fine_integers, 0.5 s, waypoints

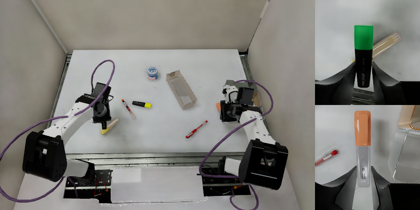R 271 -341 69, 54 10 -84, 11 -99 -4, 22. L 261 254 77, 37 14 -92, 18 -98 -8, 24. Camera -158 -5 929, 50 -1 -86, -2 -100 0
27107,-34141,6855,-29374,-1492,-8656,2176,26075,25445,7666,-29592,-2478,-5889,2446

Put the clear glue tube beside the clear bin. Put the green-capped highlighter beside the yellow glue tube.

25007,-35304,3299,-29839,-253,-9496,668,28416,31235,4291,-30369,-236,-7405,837
